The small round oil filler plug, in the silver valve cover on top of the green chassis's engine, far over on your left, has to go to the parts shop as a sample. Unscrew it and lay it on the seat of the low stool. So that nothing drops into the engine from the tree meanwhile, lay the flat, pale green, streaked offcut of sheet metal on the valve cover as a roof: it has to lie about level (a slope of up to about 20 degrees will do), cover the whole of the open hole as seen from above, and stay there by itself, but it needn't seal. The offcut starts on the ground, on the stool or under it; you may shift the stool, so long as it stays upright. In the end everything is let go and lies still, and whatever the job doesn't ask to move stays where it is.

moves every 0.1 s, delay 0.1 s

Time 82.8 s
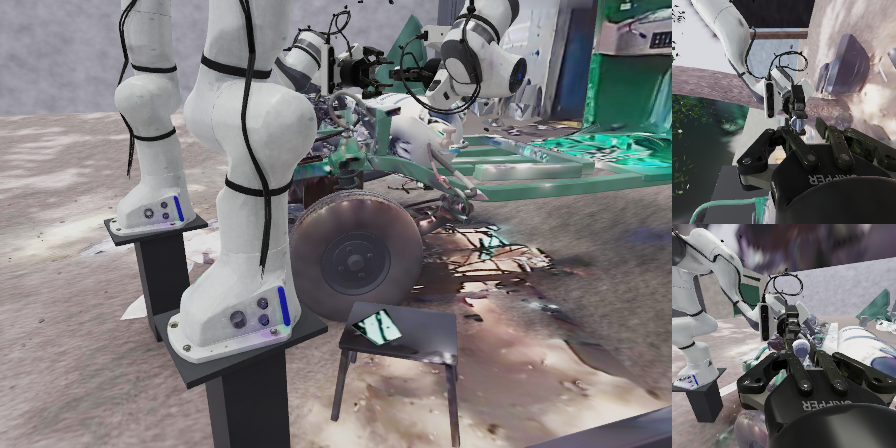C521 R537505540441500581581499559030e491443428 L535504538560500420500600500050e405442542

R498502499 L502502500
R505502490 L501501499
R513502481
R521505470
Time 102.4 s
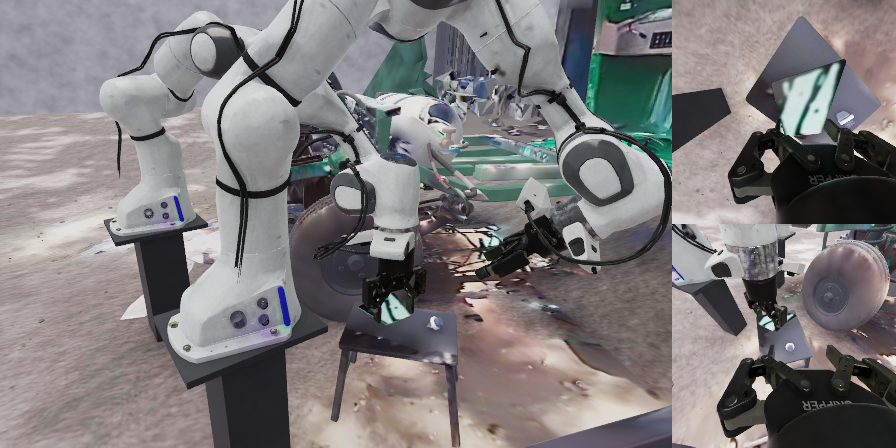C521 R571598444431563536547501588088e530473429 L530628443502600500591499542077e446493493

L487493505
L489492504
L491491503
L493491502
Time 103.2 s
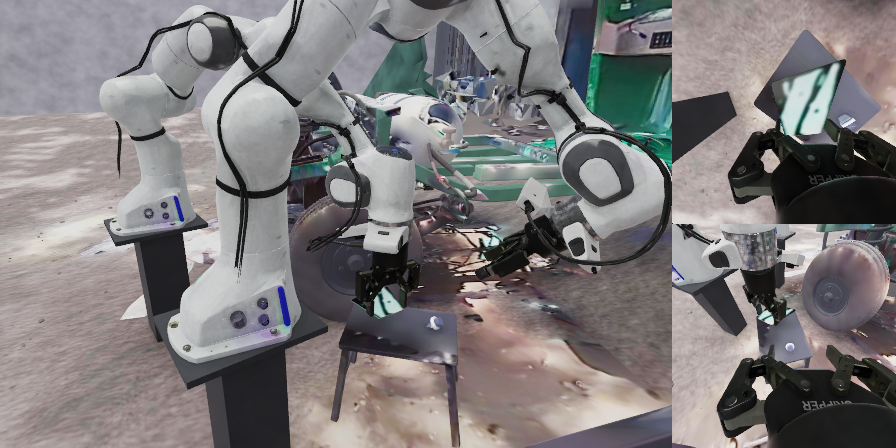C521 R571598444431563536547501588088e530473429 L526625444499600501591500541077e445489493

L502504500
L503503499
L503503499
L503503498
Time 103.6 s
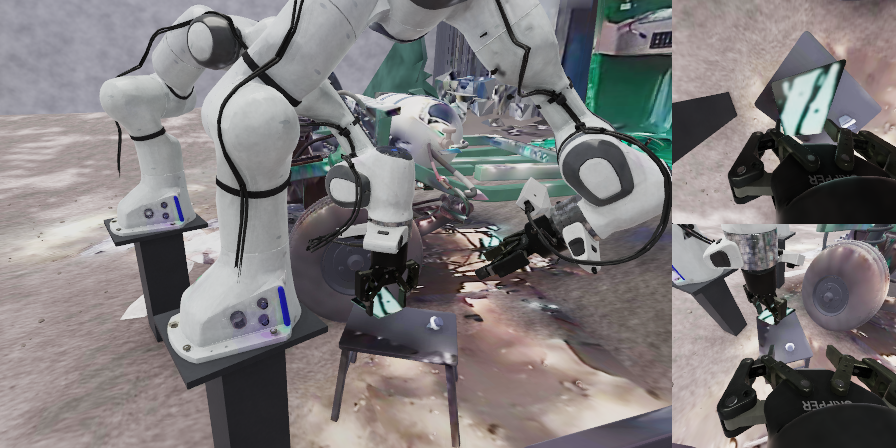C521 R571598444431563536547501588088e530473429 L526625445499600501591501542077e445489494

L503503498
L503503498
L503503498
L499492505500495499490
L496481512500490499490
L490464523500482499490
L484449534500477498490
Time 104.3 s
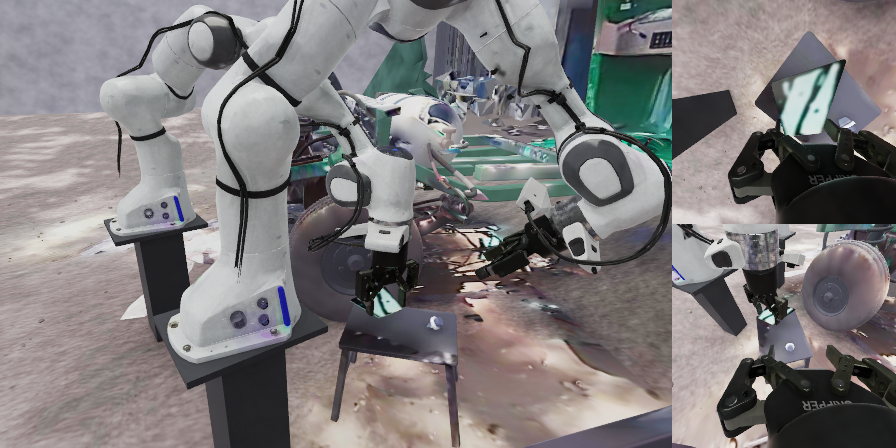C521 R571598444431563536547501588088e530473429 L526624446499600500588501548077e444485495

L477437543501474498490
L472431547501472499490
L468430549501471499490
L466432549501471499490
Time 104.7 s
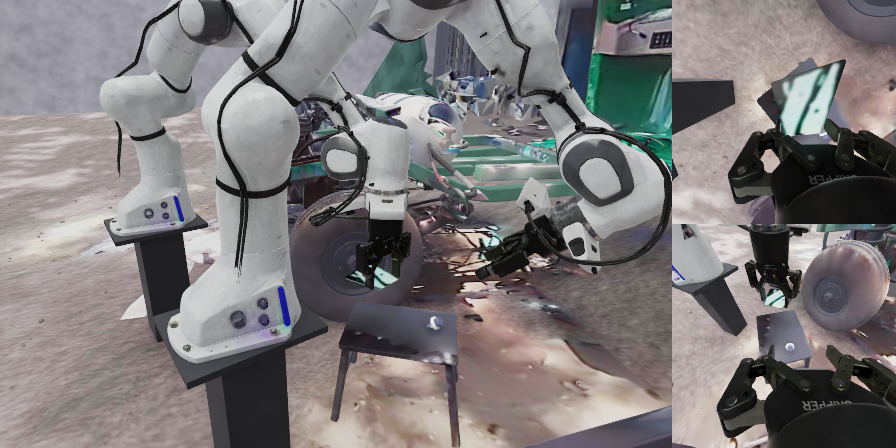C521 R571598444431563536547501588088e530473429 L524610454500600499575501567077e439474499

L465434548501471500490
L465436547501471500490
L466436545501471500490
L467437544501471500490
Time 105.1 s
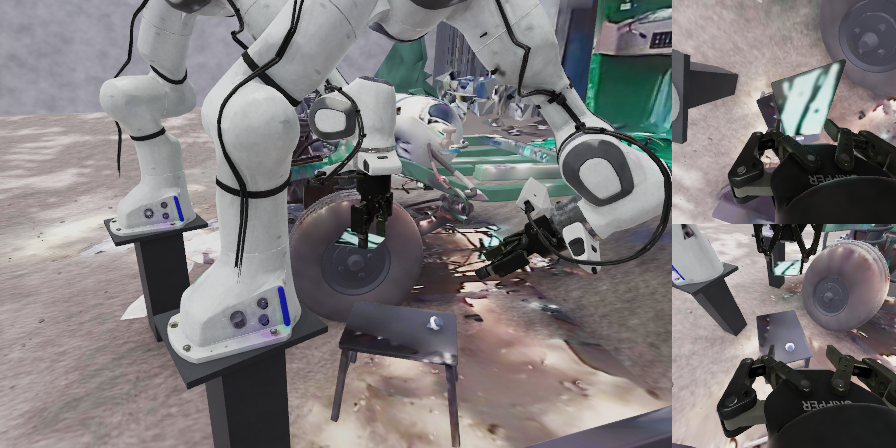C521 R571598444431563536547501588088e530473429 L518592468500600499553500585077e428459506

L467437543501471500490
L468437543500471500490
L468438543500471500490
L469438544500471500490
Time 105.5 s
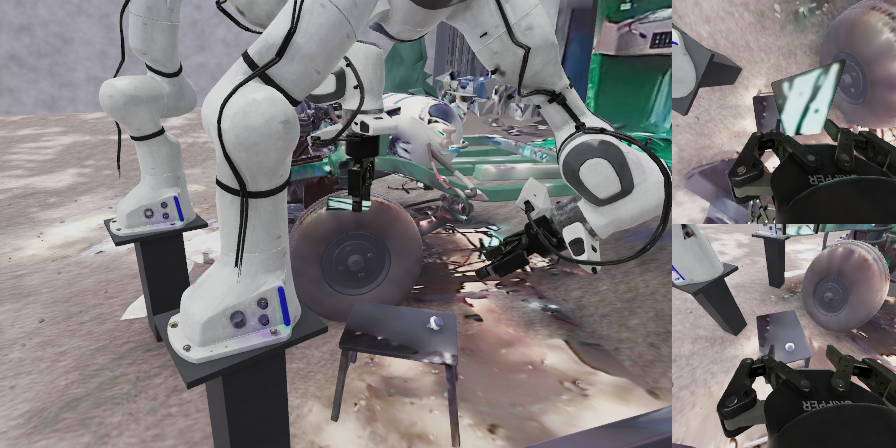C521 R571598444431563536547501588088e530473429 L513575480500600499526501597077e416448514

L470439544501472499490
L471439545502472499490
L471441546502472499490
L472441547502472499490
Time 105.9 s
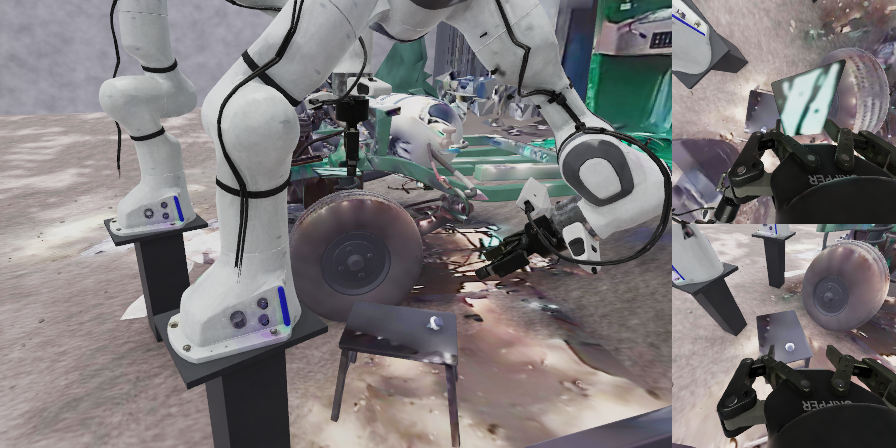C521 R571598444431563536547501588088e530473429 L506556492499600498494502600077e402441524

L471444549503472499490
L471447551503472498490
L470451552503472498490
L468454553503472498490
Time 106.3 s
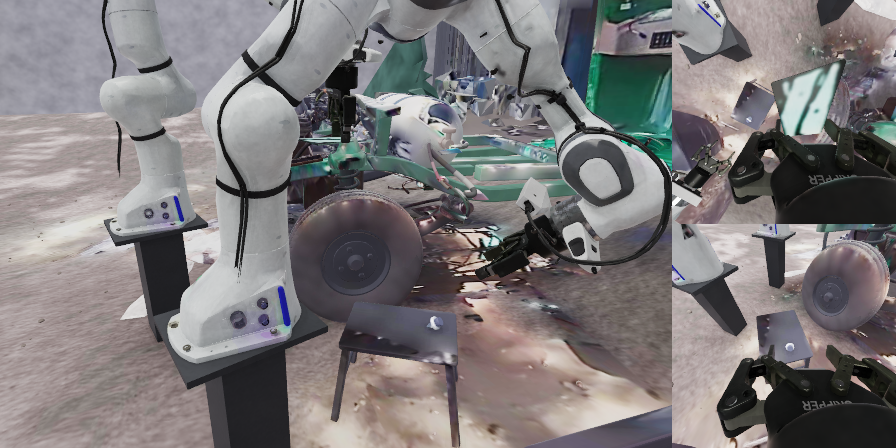C521 R571598444431563536547501588088e530473429 L501542503499600498469502595077e391438532

L466458554503472498490
L465460555502472498490e445502520
L466467553502474498490e448504515
L467472550503476498490
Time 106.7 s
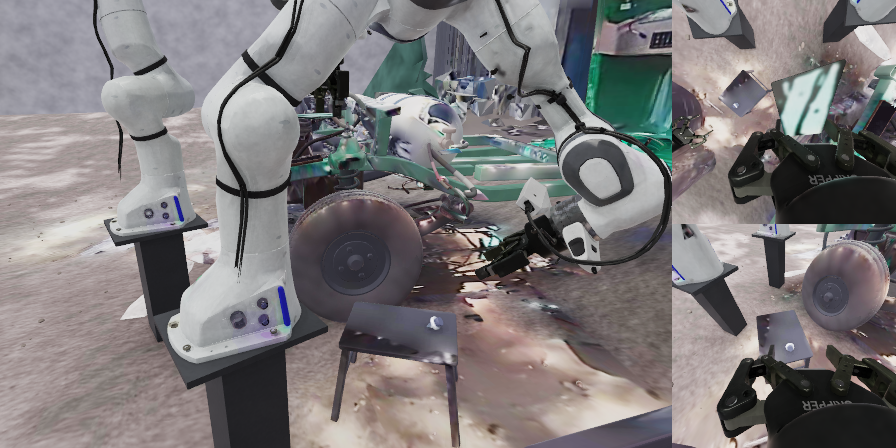C521 R571598444431563536547501588088e530473429 L492528520499600497442502581077e377437539

L470478542504479499490
L470481540504480499490
L470482540504480499490
L471484540504480498490
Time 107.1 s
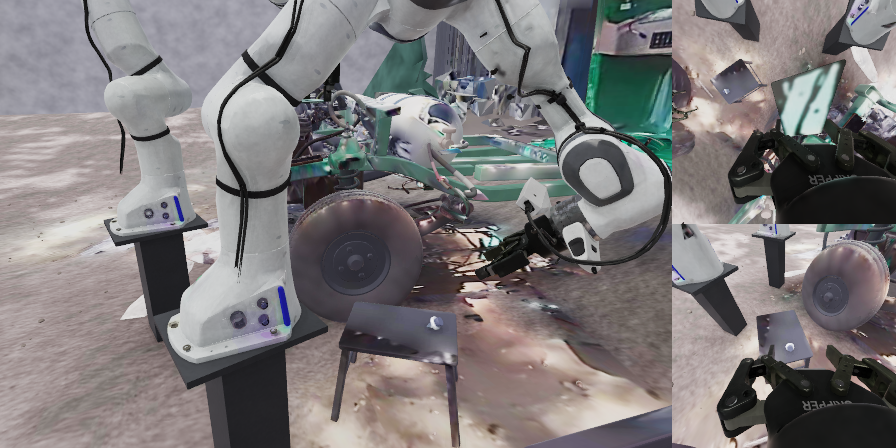C521 R571598444431563536547501588088e530473429 L485522529499600496428502569077e368438540

L469485542504480498490
L467485544504480498490
L467486543504480499490
L467487544504480499490
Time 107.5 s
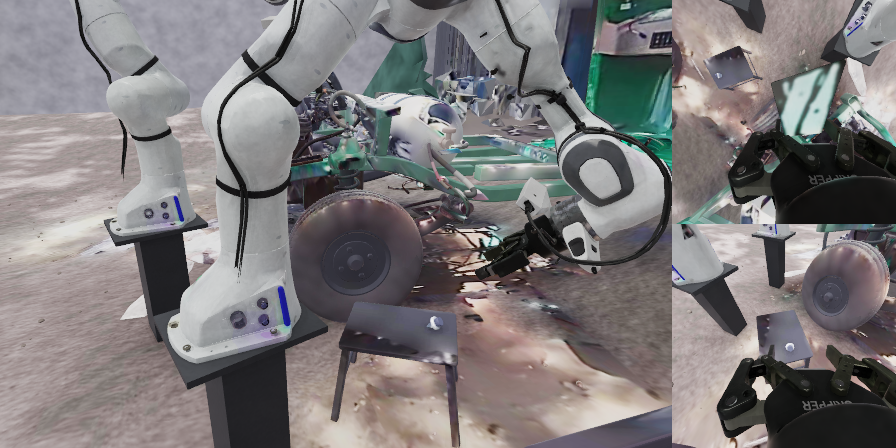C521 R571598444431563536547501588088e530473429 L477517542499600496415501552077e359440541

L467487545504480498490
L468488543503480498490
L467488544503480498490
L466488544503480499490
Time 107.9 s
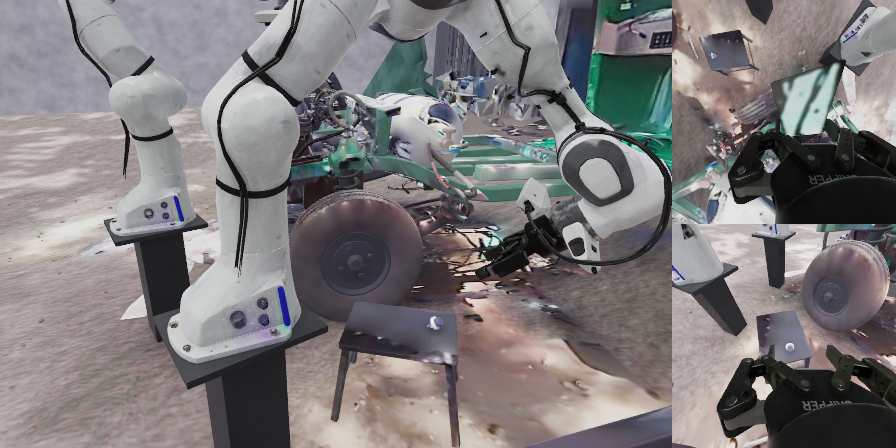C521 R571598444431563536547501588088e530473429 L471514552499600496407501538077e352442540

L467489543504480499490e472511491
L468489543504480499490e475510489
L468490544504479499490
L469491543504480500490
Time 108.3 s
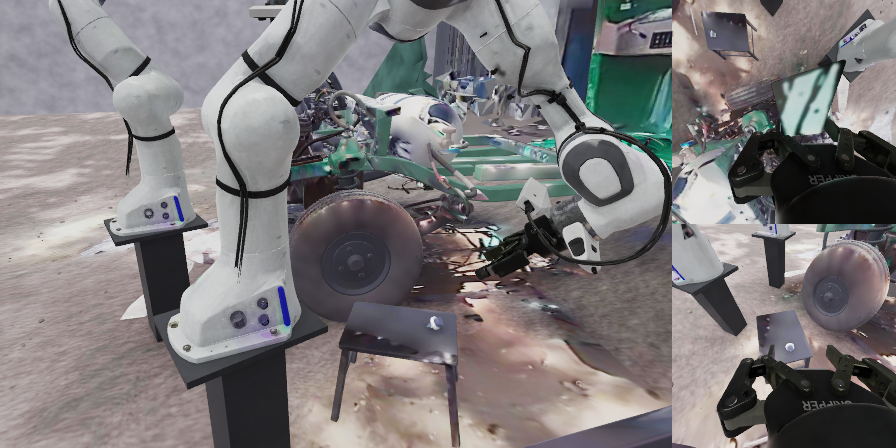C521 R571598444431563536547501588088e530473429 L462510565500600496401501517077e346444537

L469491544504480500490
L469491545503479500490
L471490544503480500490
L472490545503479500490
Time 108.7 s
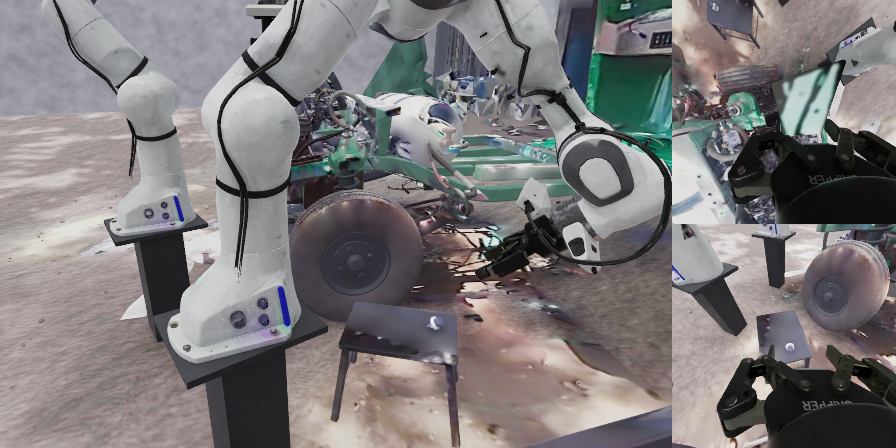C521 R571598444431563536547501588088e530473429 L454509576501600496400500498077e343445533

L473489547504479500490
L475490545504480501490
L475491547504480501490
L475492549503479501490
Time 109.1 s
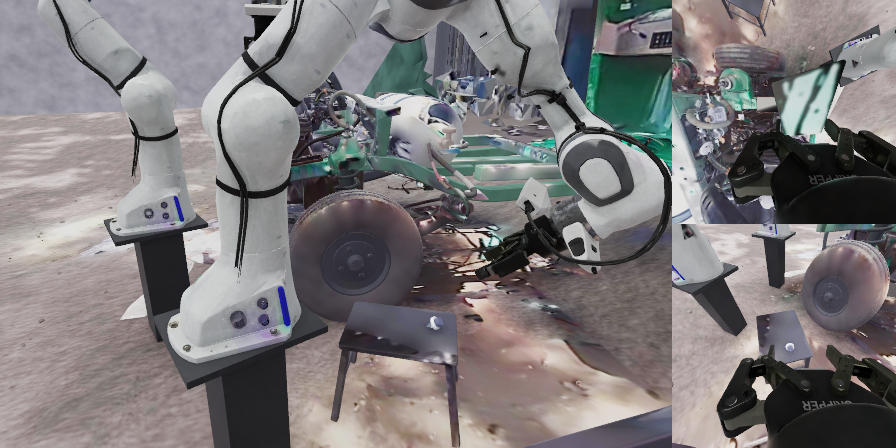C521 R571598444431563536547501588088e530473429 L448507586502600496402501482077e342446532

L477494548503480502490e509496495
L479496550503479502490e515493497
L480498553503479503490
L484499553503479504490
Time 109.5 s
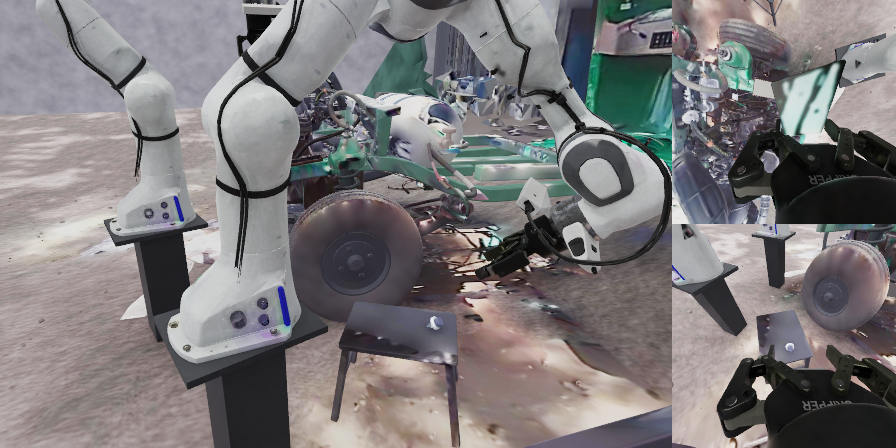C521 R571598444431563536547501588088e530473429 L441506598504600496407502464077e343445530

L486500556503479504490
L487501558503479504490
L487502557504479504490
L486503558504479504490
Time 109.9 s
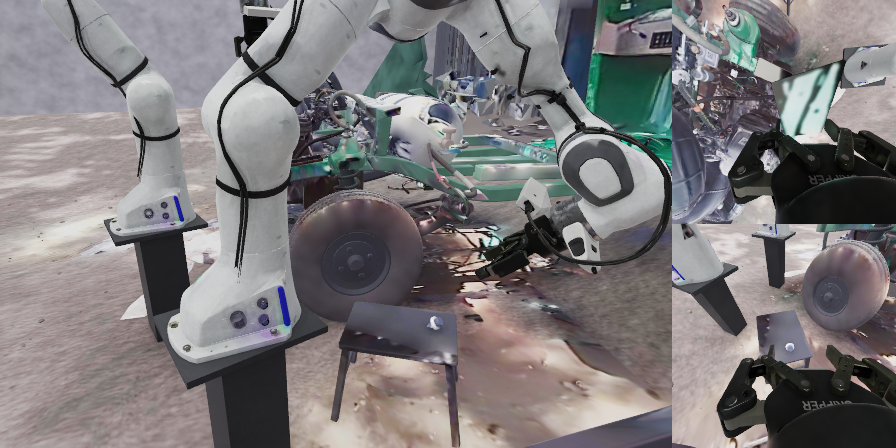C521 R571598444431563536547501588088e530473429 L437507610504600496415501447077e348443530

L486503558504479504490
L486503557503479504490
L486503558503479504490
L486503558503479503490
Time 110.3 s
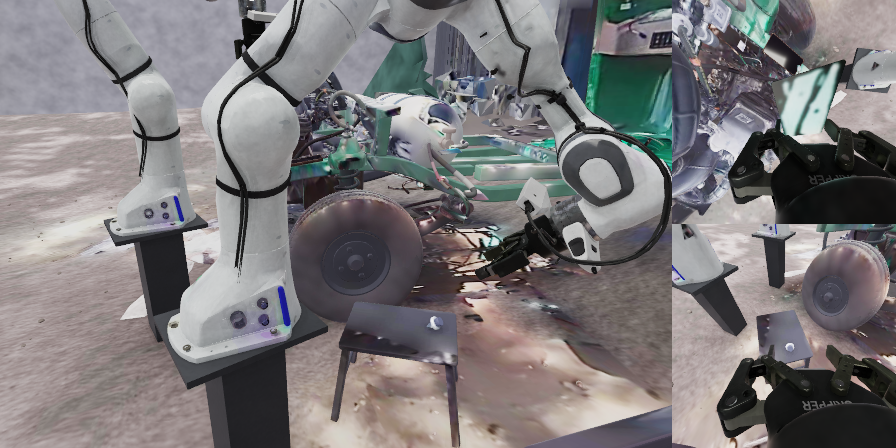C521 R571598444431563536547501588088e530473429 L432508626503600497429500430077e356440534

L488503555502479503490
L489503555501478502490
L491503555501478502490
L493503553501479501490
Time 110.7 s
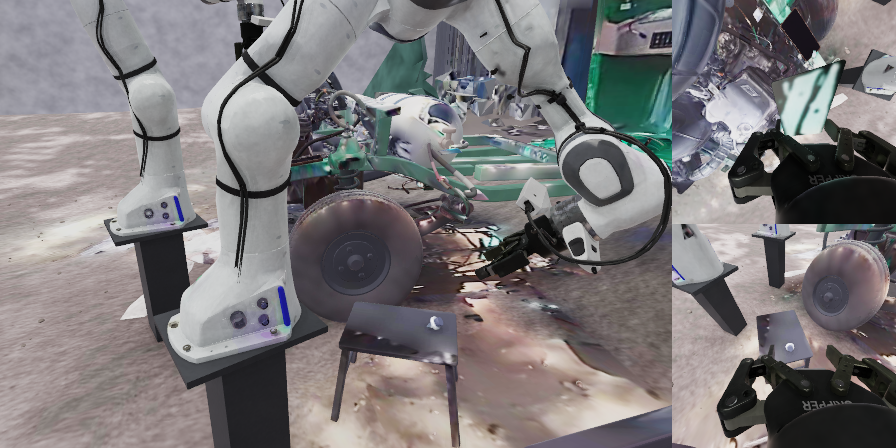C521 R571598444431563536547501588088e530473429 L428510638502600498441500419077e363439538

L500503554501482501490
L506503555501484500490
L510502556501487499490
L517503555501491499490
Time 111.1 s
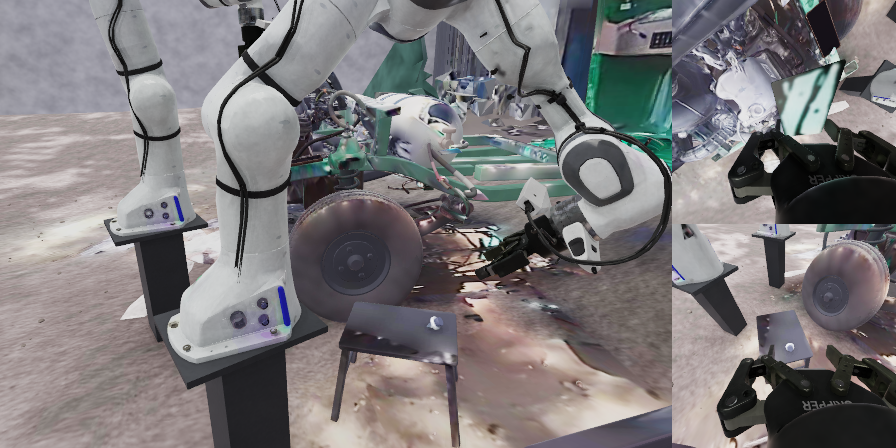C521 R571598444431563536547501588088e530473429 L428512652505600498456501410077e376438545

L520503553501495498490
L521502548
L518502543502499499490
L512500534
